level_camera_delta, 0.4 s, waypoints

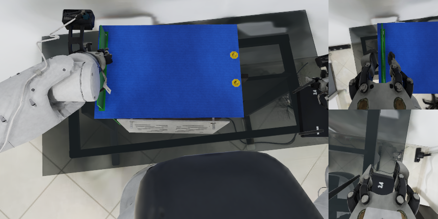R 623 1012 349, -10 80 59, 97 -6 24, 59. L -185 671 304, -1 79 62, 100 1 1, 29. Camera 1056, 0 98 20, 100 0 0

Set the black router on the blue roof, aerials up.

R499527496500500500501 L463449462501500500501
